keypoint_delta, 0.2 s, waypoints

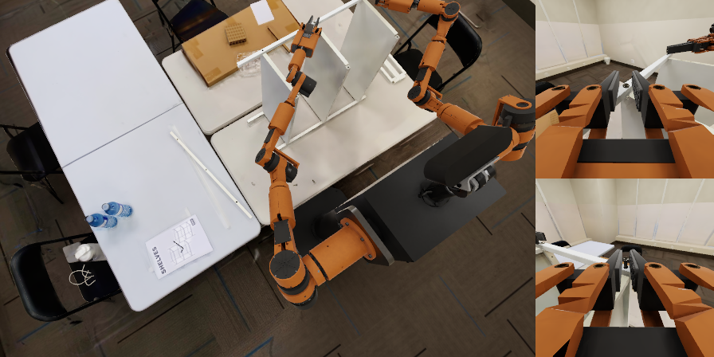R 401 861 1004, -83 22 51, 53 0 85, 10. L 182 862 865, 32 22 92, 94 -2 -33, 18. Camera 1400, 0 97 25, 100 0 0

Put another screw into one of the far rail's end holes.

R500500500492500487508500513 L500500500504500498496500501
